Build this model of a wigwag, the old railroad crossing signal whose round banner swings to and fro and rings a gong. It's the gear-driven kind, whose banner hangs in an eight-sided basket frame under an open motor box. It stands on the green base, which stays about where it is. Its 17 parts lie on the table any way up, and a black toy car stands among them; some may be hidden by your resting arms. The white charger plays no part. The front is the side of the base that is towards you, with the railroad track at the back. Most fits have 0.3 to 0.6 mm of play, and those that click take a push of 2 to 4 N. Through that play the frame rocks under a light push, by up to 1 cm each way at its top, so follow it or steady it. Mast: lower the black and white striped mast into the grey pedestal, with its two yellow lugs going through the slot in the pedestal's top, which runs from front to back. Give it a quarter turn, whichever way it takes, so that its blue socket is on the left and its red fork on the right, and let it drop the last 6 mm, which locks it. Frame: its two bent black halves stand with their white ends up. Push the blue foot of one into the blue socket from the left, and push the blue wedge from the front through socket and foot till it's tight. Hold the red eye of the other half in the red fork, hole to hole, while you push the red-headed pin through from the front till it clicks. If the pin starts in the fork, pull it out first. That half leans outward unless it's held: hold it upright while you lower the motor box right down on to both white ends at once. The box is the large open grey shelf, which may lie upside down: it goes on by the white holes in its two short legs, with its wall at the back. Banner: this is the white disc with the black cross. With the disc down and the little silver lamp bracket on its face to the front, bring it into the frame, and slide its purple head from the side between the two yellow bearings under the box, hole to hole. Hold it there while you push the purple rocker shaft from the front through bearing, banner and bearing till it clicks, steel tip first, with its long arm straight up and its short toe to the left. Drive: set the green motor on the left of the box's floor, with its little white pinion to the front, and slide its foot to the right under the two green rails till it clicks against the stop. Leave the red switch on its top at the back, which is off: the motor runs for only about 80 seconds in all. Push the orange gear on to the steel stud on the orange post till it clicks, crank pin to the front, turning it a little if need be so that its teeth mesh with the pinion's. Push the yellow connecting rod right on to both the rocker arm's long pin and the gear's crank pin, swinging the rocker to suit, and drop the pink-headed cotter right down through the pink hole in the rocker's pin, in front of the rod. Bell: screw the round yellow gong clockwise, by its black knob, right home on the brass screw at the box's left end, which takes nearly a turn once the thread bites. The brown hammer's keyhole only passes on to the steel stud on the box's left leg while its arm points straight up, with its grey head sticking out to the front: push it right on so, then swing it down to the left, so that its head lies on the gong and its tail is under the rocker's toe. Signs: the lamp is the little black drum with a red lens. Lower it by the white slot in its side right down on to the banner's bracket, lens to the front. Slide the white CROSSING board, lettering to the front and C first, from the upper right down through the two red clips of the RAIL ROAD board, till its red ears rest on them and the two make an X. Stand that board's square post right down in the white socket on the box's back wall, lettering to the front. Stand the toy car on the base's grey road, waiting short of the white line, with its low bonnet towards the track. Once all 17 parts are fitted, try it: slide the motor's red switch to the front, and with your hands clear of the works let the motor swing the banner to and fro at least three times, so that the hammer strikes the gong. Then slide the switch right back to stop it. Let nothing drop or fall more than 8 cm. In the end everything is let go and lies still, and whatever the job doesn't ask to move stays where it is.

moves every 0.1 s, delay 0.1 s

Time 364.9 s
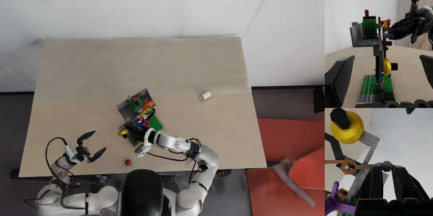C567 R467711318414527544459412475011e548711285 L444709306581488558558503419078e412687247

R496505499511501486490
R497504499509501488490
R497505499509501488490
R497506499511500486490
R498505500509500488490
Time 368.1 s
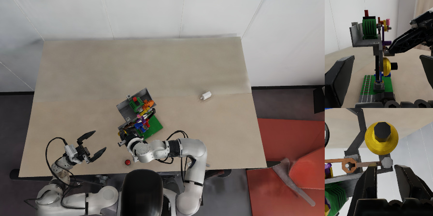C567 R464718316445552565418483445021e534695292 L445709306581488558558503419078e412687247

hold
hold
hold
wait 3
R507494493500500500521
R514489486499500500521
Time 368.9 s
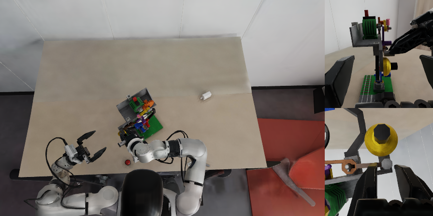C567 R464718316445553565418483445025e534695292 L445709306581488558558503419078e412687247

R519489481496502502511
R519492481494504503500
R519502485489508504500
R518509489486510504500
R517514492484513504500
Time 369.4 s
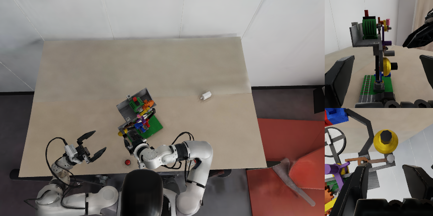C567 R473717309449559563415476454041e540695290 L445709306581488558558503419078e412687247

R515516494483513504500
R513518494482514504500e507503498
R513518494482514504500e507501497
R512520494482515504500
R510521493481514504500
